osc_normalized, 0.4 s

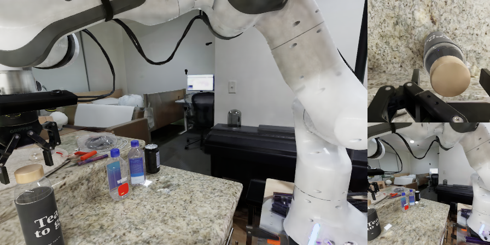R 597 341 220, -2 -1 -100, 0 100 -1, 80. Camera 117 538 420, 42 -87 -24, -90 -43 -2

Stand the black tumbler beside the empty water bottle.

[0.003, -0.001, 0.001, 0.001, 0.004, -0.001, -0.73]
